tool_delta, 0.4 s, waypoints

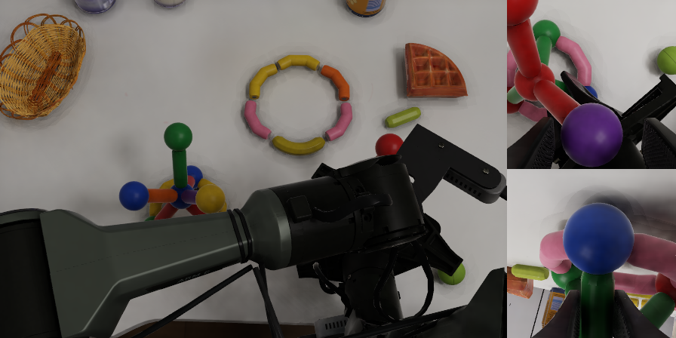R 132 753 208, 6 63 77, -97 20 -9, 17. L 142 640 182, 23 95 21, 78 -5 -63, 50. Camera 805, -1 93 36, 100 1 0

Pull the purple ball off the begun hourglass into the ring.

R500500500500500500488 L501502497500500500472
